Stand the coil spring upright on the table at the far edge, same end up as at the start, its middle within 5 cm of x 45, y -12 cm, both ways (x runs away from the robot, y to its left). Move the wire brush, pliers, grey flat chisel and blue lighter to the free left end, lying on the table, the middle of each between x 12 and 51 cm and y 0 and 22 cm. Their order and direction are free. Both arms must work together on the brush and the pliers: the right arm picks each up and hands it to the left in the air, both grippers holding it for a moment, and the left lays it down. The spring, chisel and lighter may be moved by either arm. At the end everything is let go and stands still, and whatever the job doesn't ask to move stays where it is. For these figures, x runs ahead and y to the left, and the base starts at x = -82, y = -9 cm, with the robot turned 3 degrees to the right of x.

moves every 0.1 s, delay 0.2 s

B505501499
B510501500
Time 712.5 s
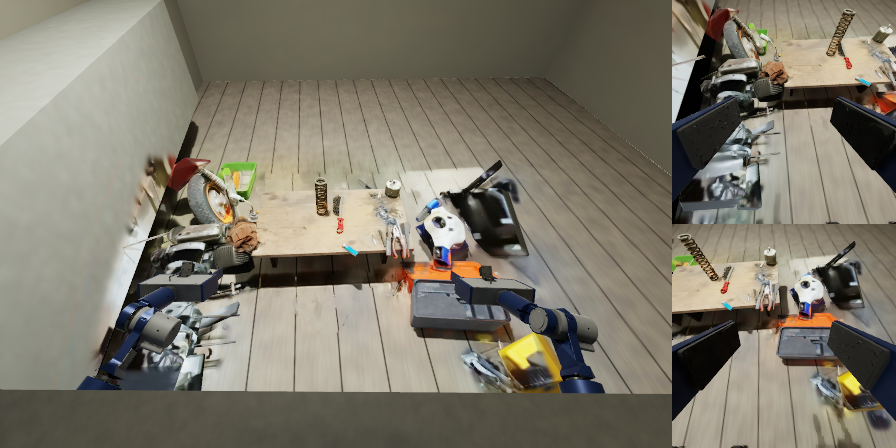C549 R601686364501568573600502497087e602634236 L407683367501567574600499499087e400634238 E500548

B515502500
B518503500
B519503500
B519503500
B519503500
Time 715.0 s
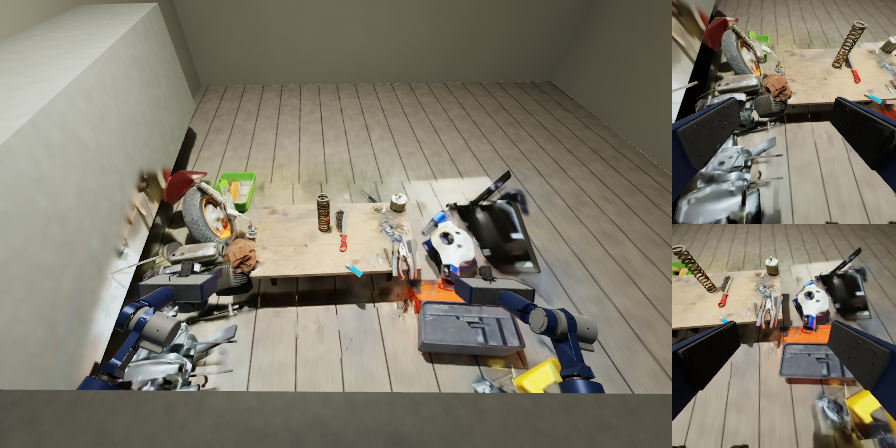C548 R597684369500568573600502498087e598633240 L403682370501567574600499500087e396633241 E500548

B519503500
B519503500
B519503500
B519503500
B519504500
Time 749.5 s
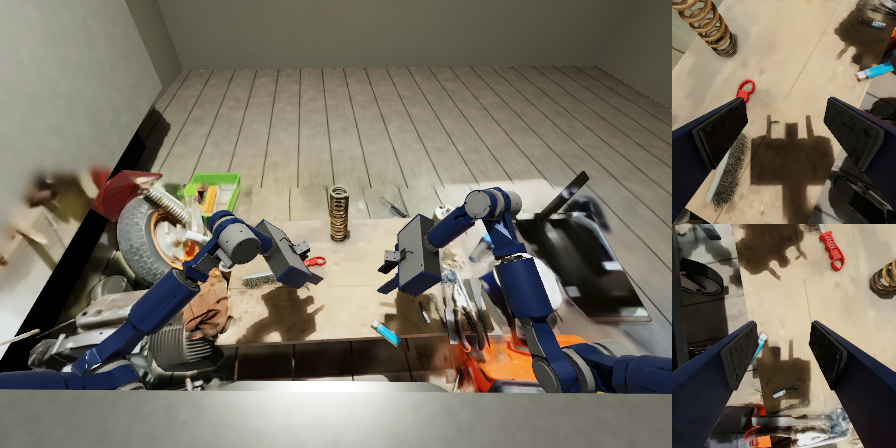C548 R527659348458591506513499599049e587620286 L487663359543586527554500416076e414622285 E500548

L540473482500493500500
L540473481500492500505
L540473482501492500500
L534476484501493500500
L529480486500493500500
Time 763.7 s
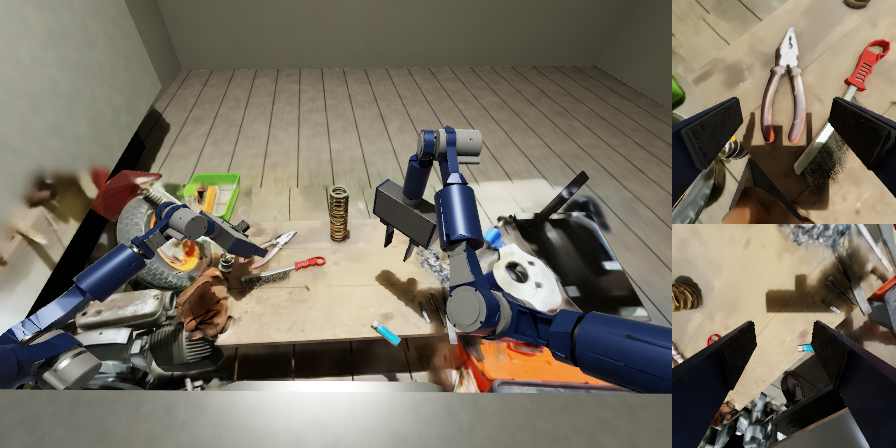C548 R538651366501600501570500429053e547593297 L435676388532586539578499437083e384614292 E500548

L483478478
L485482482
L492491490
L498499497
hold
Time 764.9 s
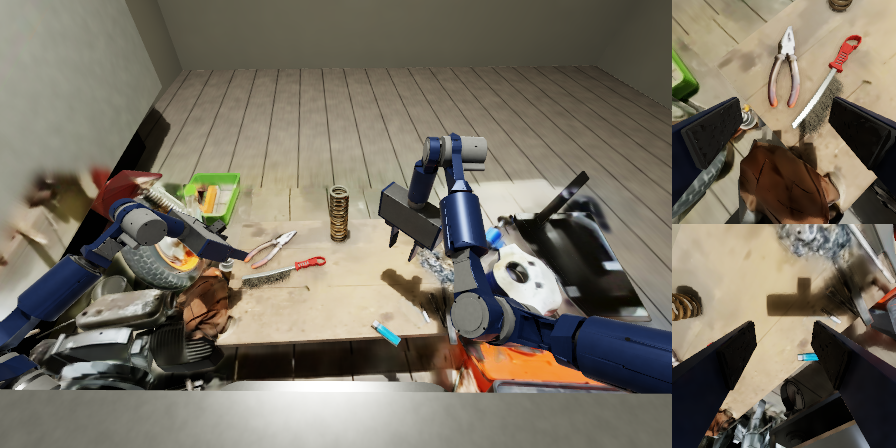C548 R548659370503600509571504430053e556602293 L427666379532586539578500437083e373615285 E500548

R579552500517485487500e565562451
R564545486516479486500e569554440
R542536474513474487500e570541434
R518529463510472490500e566526435
R500523457506473494500e556514441
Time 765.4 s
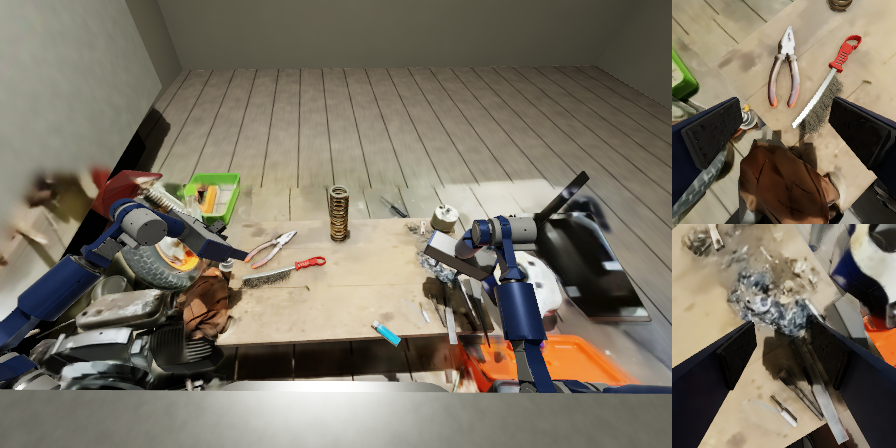C548 R582683368515590540590504457053e585628271 L427666379532586539578500437083e373615285 E500548

R491518459503478496500e542505454
R492510473502486498500e526501473
R496504489501495499500e510500490
R500501498
hold
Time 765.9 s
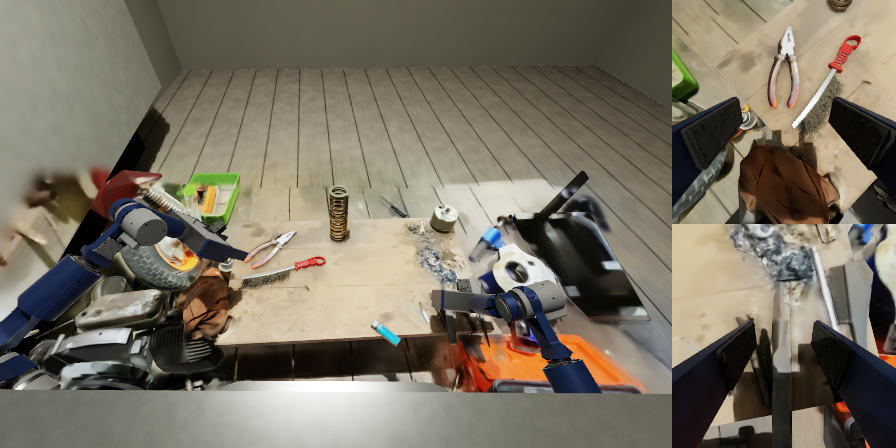C548 R580691352506587550599499489053e605634250 L428666379532586539578500437083e373615285 E500548

hold
hold
R499502501499499500481
R499503502499499501481
R499504502500499501492
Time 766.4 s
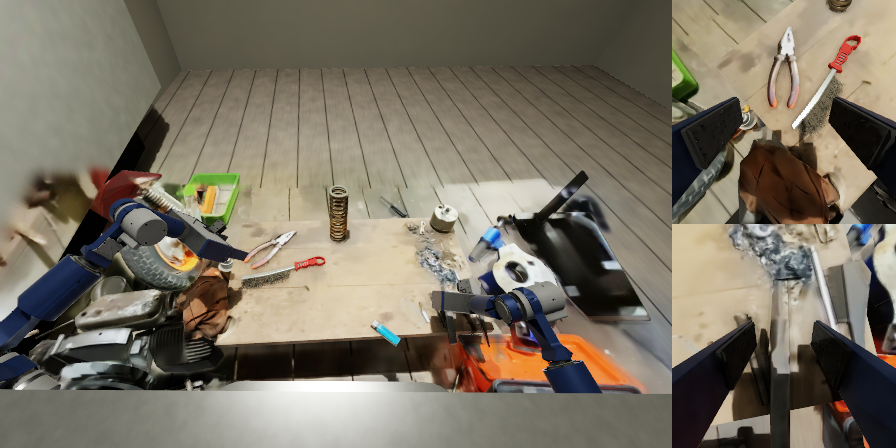C548 R580691353506587550599500489042e606633249 L427666379532586539578500437083e373615285 E500548

R498504501
R499503501
R500503501
R500504501
R500504502
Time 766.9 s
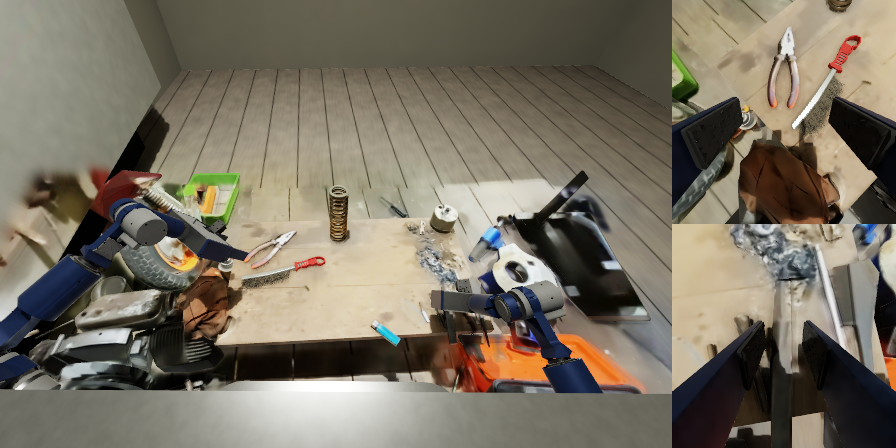C548 R580692353505587549599500490035e606633250 L427666379532586539578500437083e373615285 E500548

R500504502
R500503501
R500502500
R500502500
R500503500
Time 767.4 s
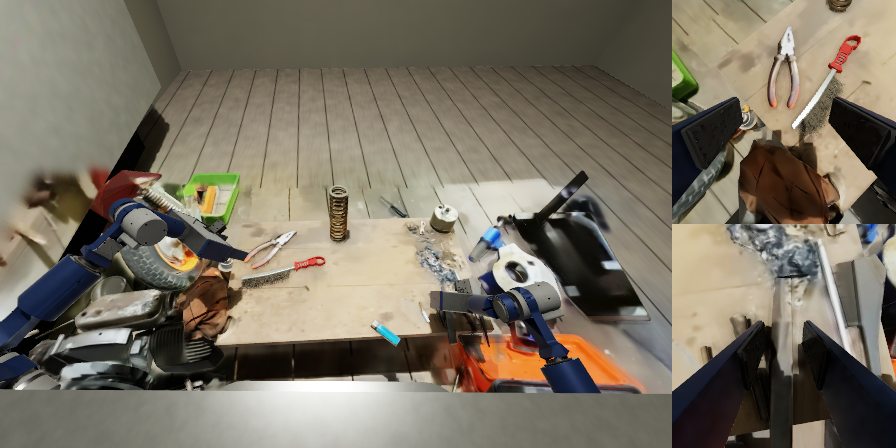C548 R580694354505587550599500490035e606633250 L427666379532586539578500437083e373615285 E500548

R500503500
R500503500
R500503500
R500500500
R500500500
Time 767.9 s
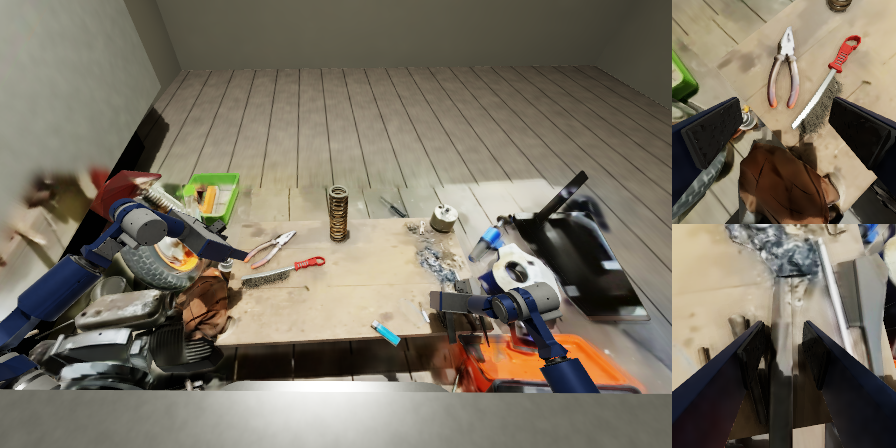C548 R580694354505587550599500490035e606633250 L428666379532586539578500437083e373615285 E500548

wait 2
R500501500500500500465
R500500500500500499465
R500492500500500500483
R500485500500500500483
R489479499500495500483
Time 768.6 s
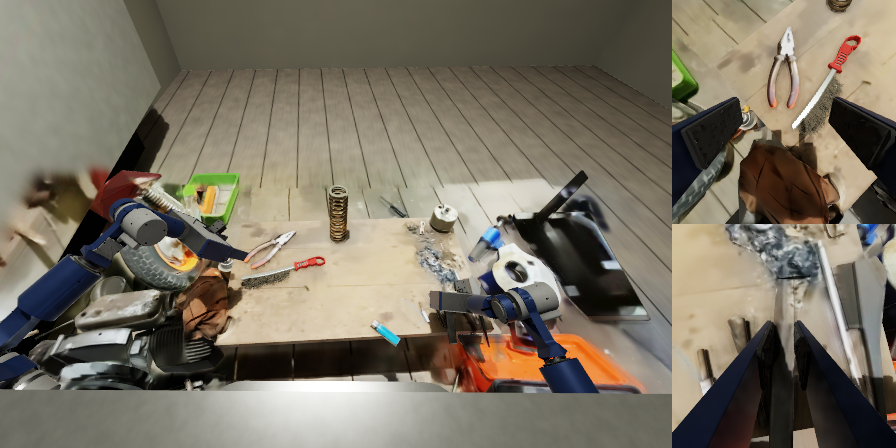C548 R579694354505587549600500490018e606633251 L427666379532586539578500437083e373615285 E500548

R477475498500491500490
R468475497500489500490
R464476496500489500490
R461476496501489500490
R461477497501488500490
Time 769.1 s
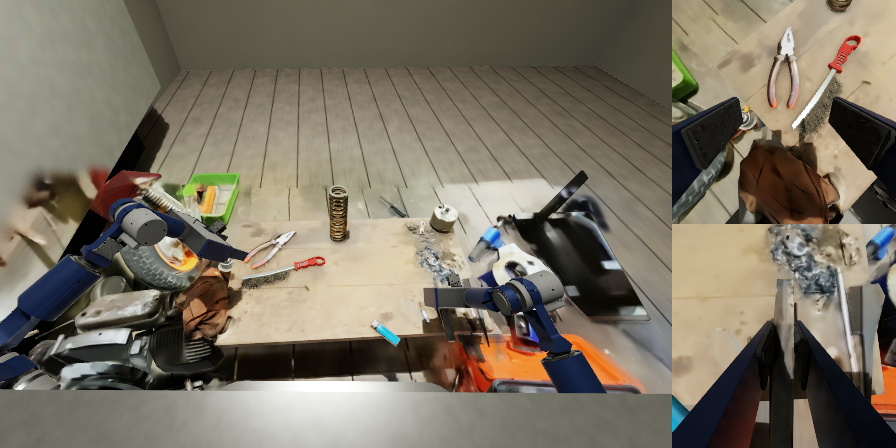C548 R567682352498587549600500505018e605633255 L427666379532586539578500437083e373615285 E500548

R467480497500488500490
R472482498500489500490
R484490499500494500490
R495497500
hold
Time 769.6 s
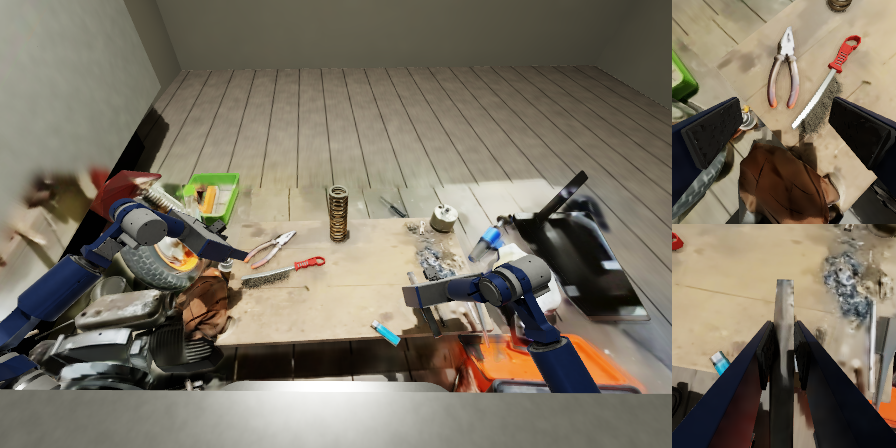C548 R551672350488587548597500524018e602632260 L427666379532586539578500437083e373615285 E500548

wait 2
R498502502e498501500
R492505505500497500490e494501503
R484509508499494500490e488500506
R475514511498492500490e481500510
R466517513498489501490e474498512
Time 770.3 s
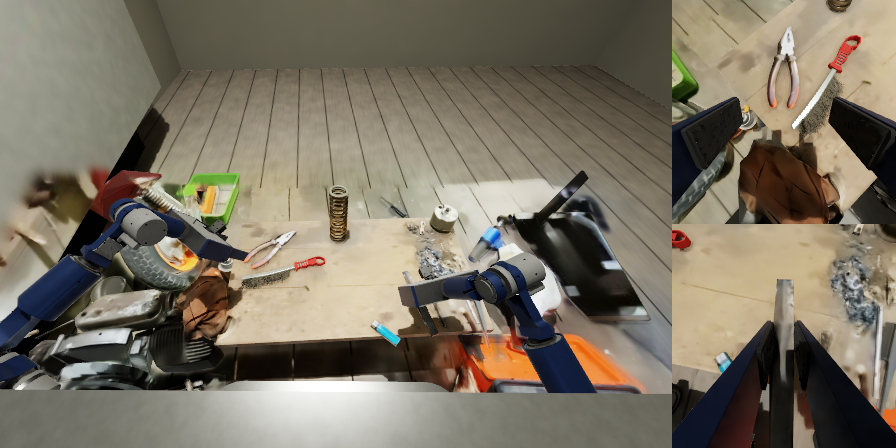C548 R549675352487587547596500528018e598631262 L427666379532586539578500437083e373615285 E500548

R457518513498487501490e470497514
R449519511497485501490e466494517
R442518509498483501490e463492517
R436517504499481502490e462490516
R432514499499479502490e462487516
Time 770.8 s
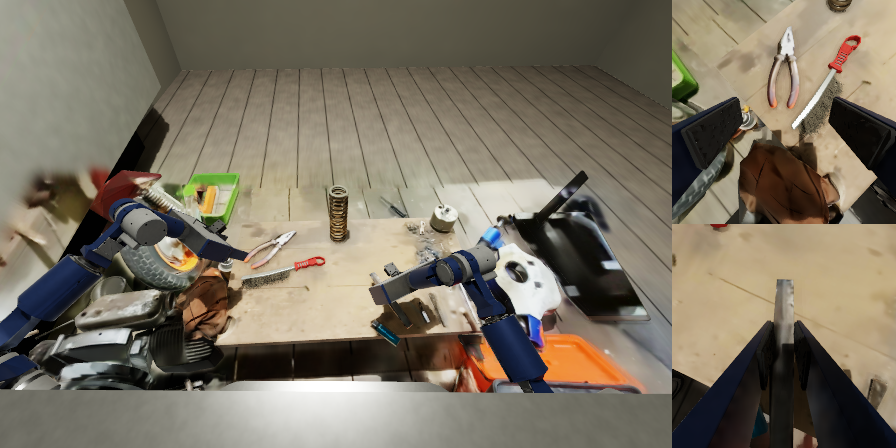C548 R529684358477589539587501549018e585629269 L427666379532586539578500437083e373615285 E500548

R429511494500479501490e461484516
R428508489501478501490e462482514
R430505484502478502490e465481512
R435502480502480502490e468481510
R441500478502481501490e471481508
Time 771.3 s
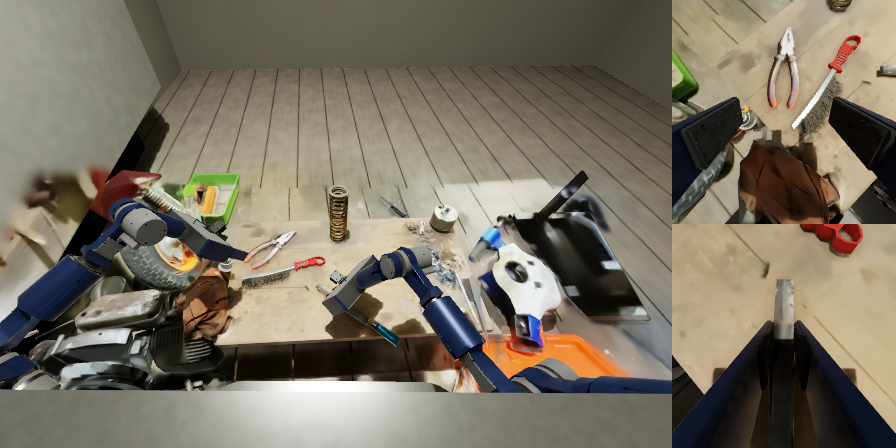C548 R489692354461588525557503582018e564621277 L427666379532586539578500437083e373615285 E500548

R449498478502483501490e474483506
R460497480502486501490e480486504
R471497485502490501490e486490502
R483498491501494501490e492494501
R493499496e497498501
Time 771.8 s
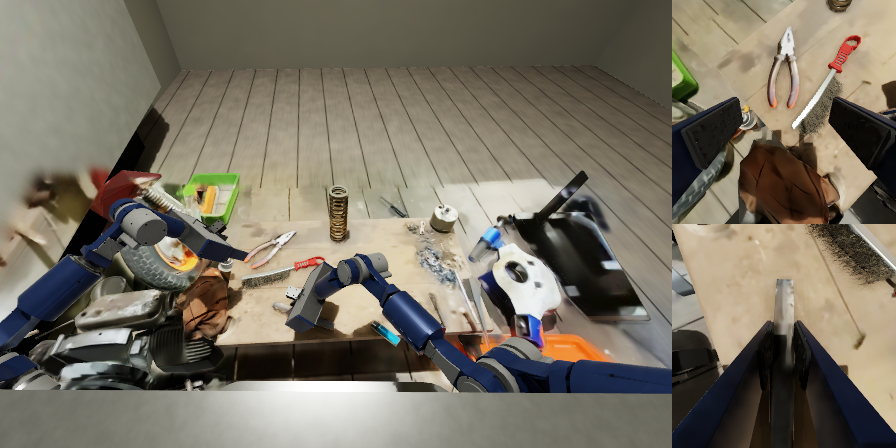C548 R466692343454587515532500595018e552613280 L427666379532586539578500437083e373615285 E500548

hold
hold
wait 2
R500505501
R500509501
R500509501
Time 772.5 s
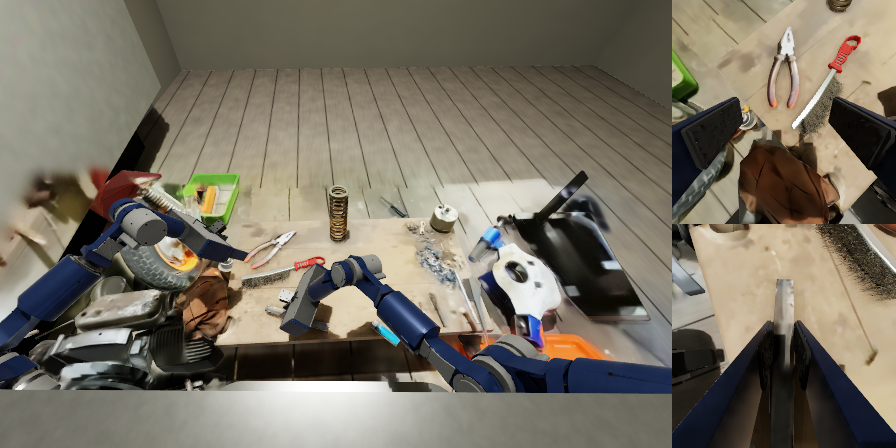C548 R464692342453587515529500596018e551612281 L427666379532586539578500437083e373615285 E500548

R500508500
R500503500501501500521
R500501500501500500521
R500501500500500499511
hold
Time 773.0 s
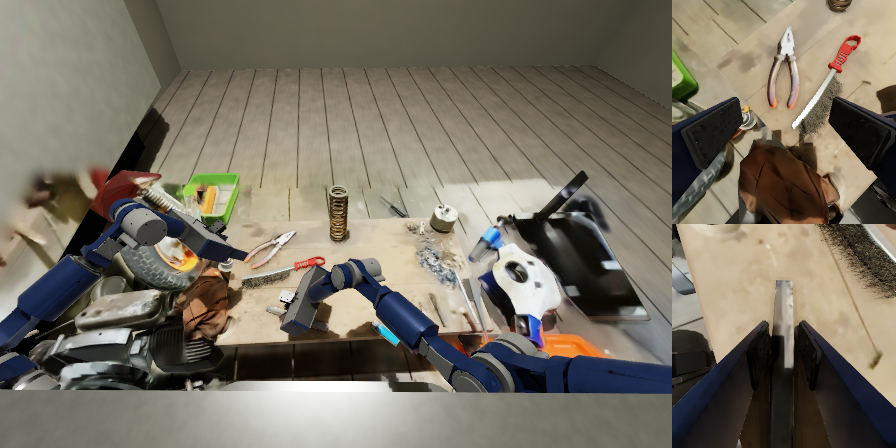C548 R463694343452587516530499596038e550611281 L427666379532586539578500437083e373615285 E500548

hold
hold
R500493500
R500485500
R503477499
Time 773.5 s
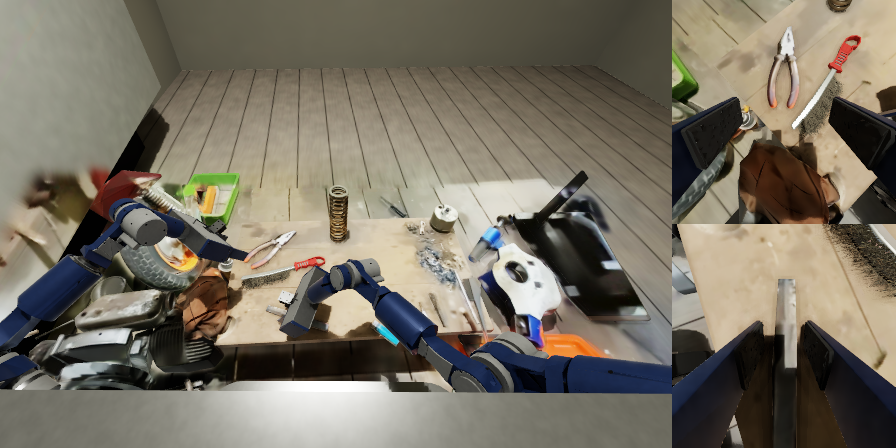C548 R463693343453587515530499595038e550612281 L427666379532586539578500437083e373615285 E500548

R506472498
R507475497
R507479497
R505489498
R501498500
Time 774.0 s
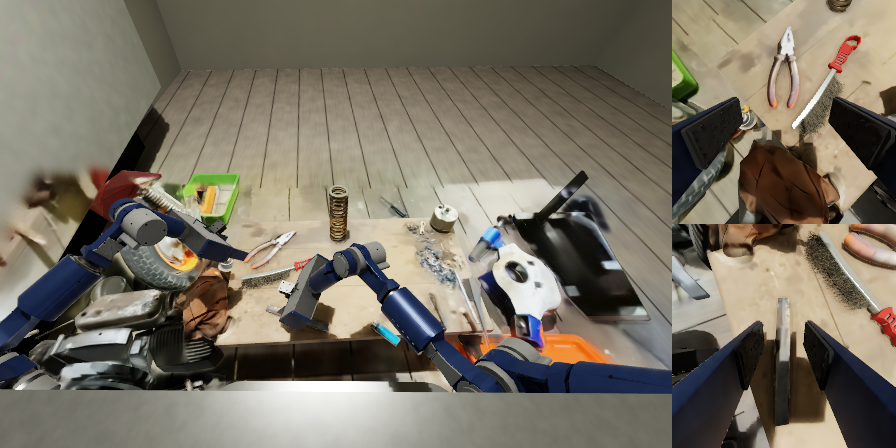C548 R466680343453587516530499595038e552614279 L427666379532586539578500437083e373615285 E500548

hold
hold
hold
hold
R506503503500501500500e505504499
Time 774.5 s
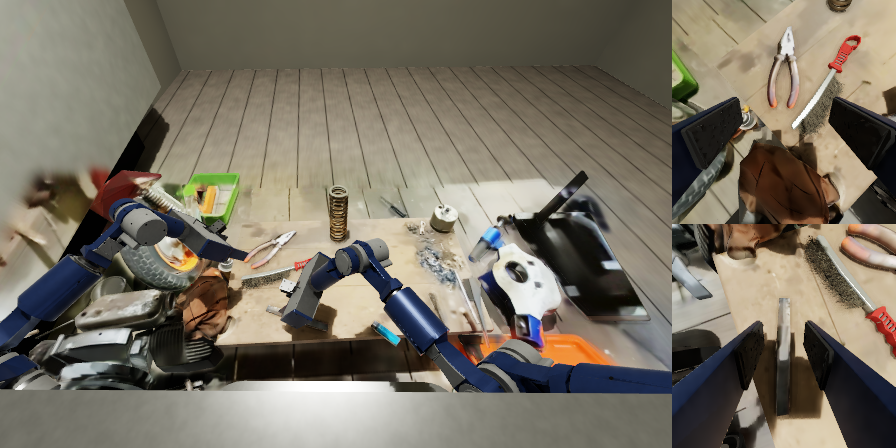C548 R466679342453587516530499595038e554615279 L427666379532586539578500437083e373615285 E500548

R524509509500506500500e517512498
R546516515500511500500e533521494
R564521516500513500500e548526490
R575521511501515500500e559527486
R581518502501514500500e567525481
R579514490501511499500e571519478
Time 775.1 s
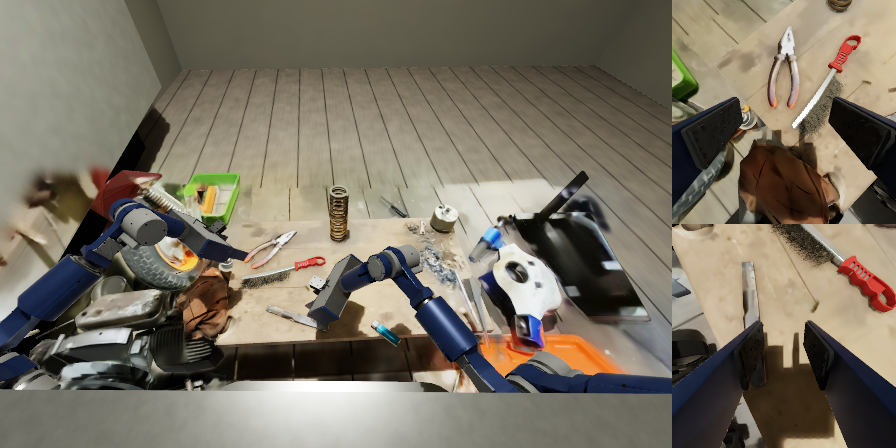C548 R491686349456586526549499587038e572623274 L427666379532586539578500437083e373615285 E500548

R572509481500509499500e570511477
R561504473499506499500e564504477
R548501470499504500500e555499479
R534500473e543496483
R520500482e525497490
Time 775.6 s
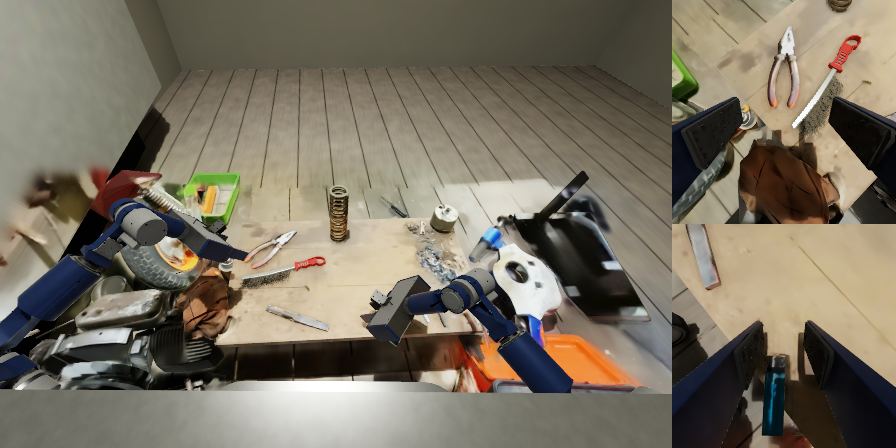C548 R525689338461586531561499579038e603630264 L427666379532586539578500437083e373615285 E500548

R508500493e509499497
hold
hold
hold
hold
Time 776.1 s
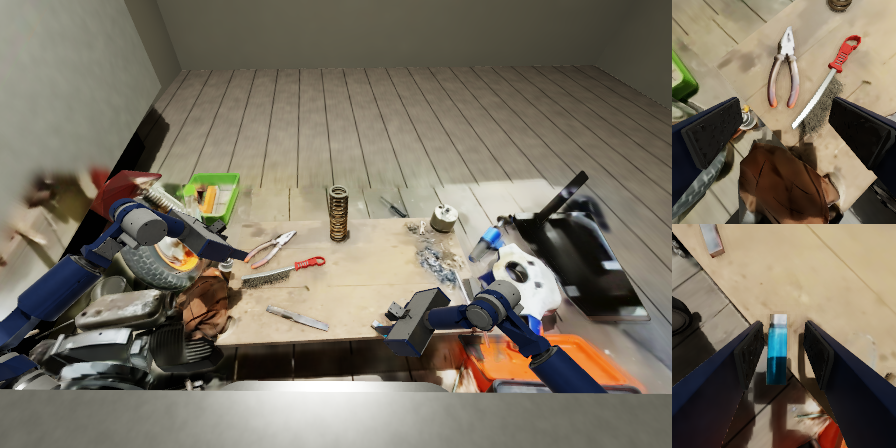C548 R530689334461586531561499579038e612629260 L427666379532586539578500437083e373615285 E500548

R498502498499502500500
R495504495499504499500
R496509496
R498512498
R499511500
R499510500
R500505500500500500462
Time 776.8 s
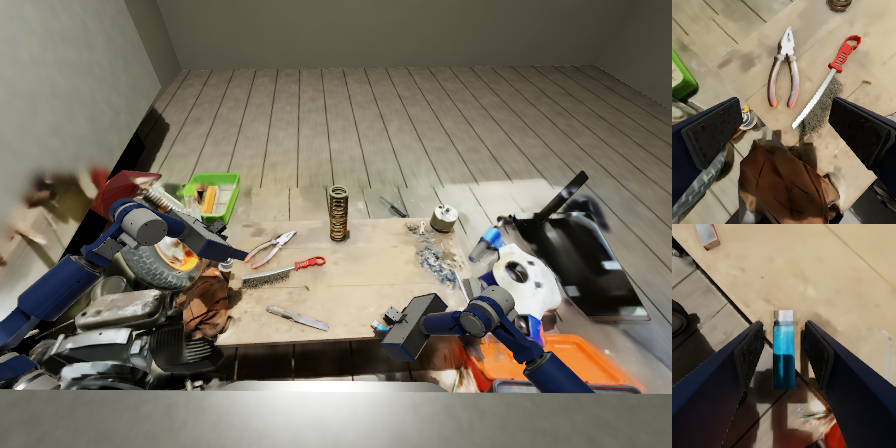C548 R529693333463587532564499577038e611630258 L427666379532586539578500437083e373615285 E500548

R500502500500500500462
R500501500500500500479
R500500500500500500479
R500500500500500500479
R500493500
R500485500
R487477506
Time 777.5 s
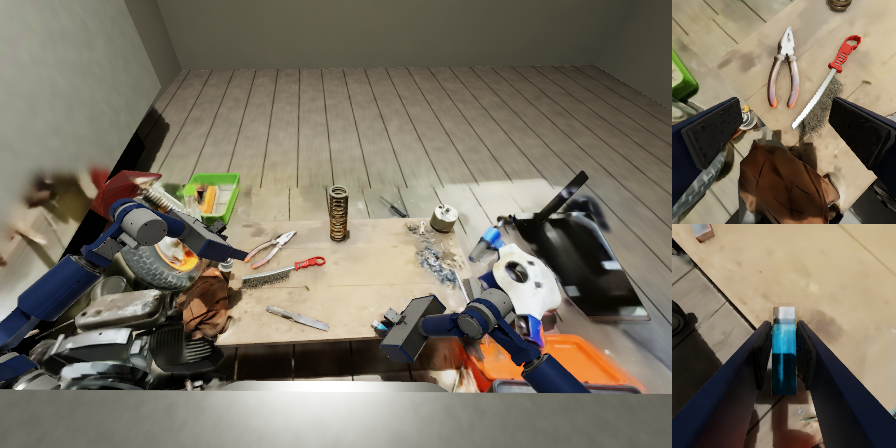C548 R529693332462587532564499577022e609630259 L427666379532586539578500437083e373615285 E500548

R474472512
R468473514500499501490
R468478513
R482488508
R494496502
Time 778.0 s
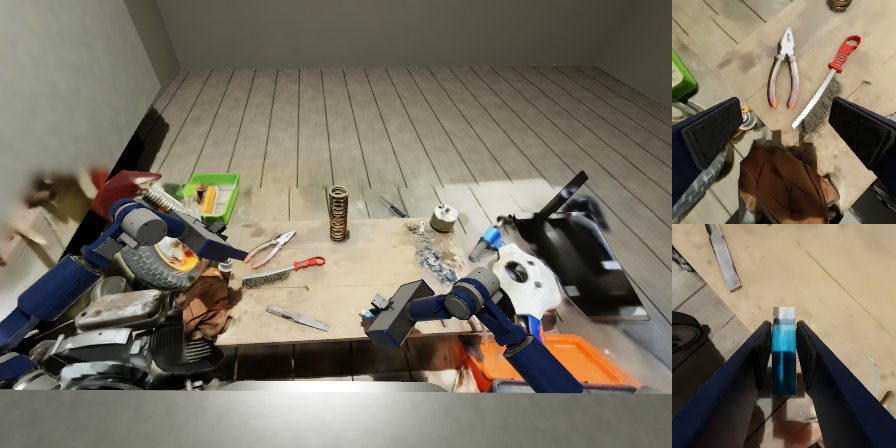C548 R517681337462587531564500577022e602630265 L427666379532586539578500437083e373615285 E500548

hold
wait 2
R499501502e499500501
R496503508e494499504
R491505516501502501490e488499507
R485505523501503501490e483497511
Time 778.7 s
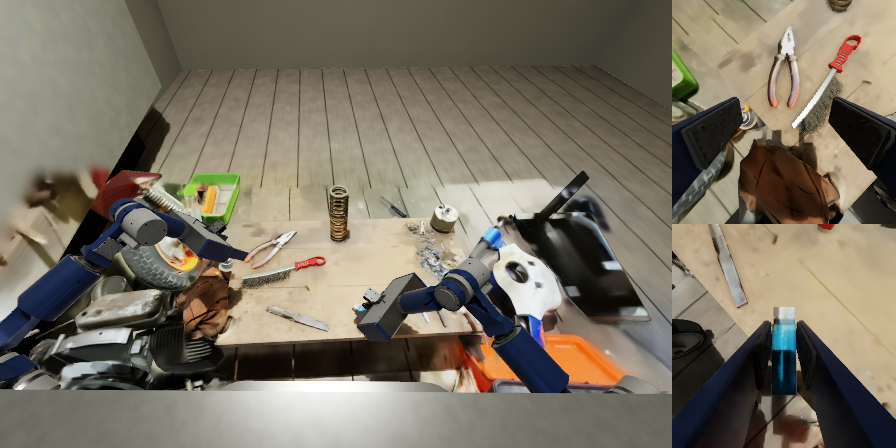C548 R515681338462587531564501577022e596629269 L427666379532586539578500437083e373615285 E500548

R480507526500503501490e477495515
R475507529e473493517
R472508529500502502490e470491518
R468508527e468488518
R465508524e465485518
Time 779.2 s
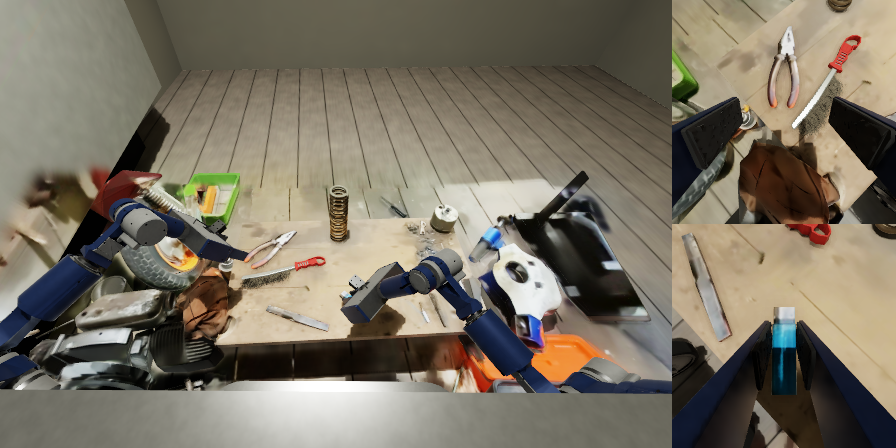C548 R505685353462586533567502574022e585625276 L427666379532586539578500437083e373615285 E500548

R462506520e464482518
R461506514e465481516
R461505508500498500490e466479514
R461503502500496500490e468478513
R463502498500496499490e471478511
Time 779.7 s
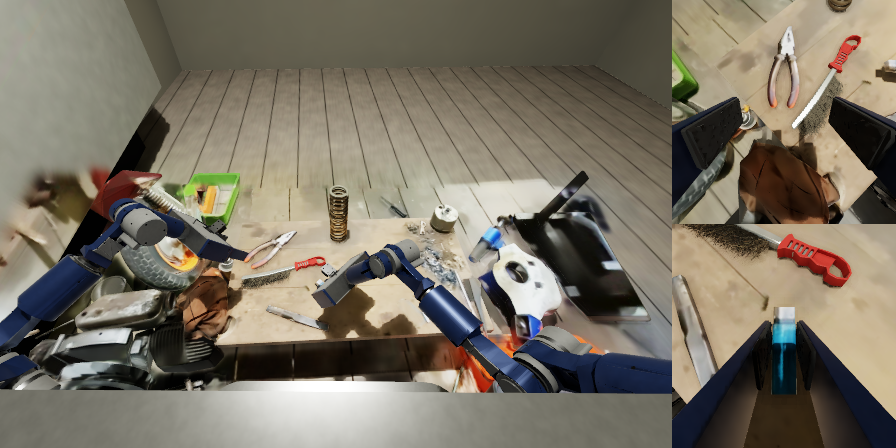C548 R486690362461586533567502574022e567617285 L427666378532586539578500437083e373615285 E500548

R467501495501496499490e473479508
R471500493501496499490e478482505
R477501492500497499490e481484504
R483500494500497500490e487488503
R490500496e493494501
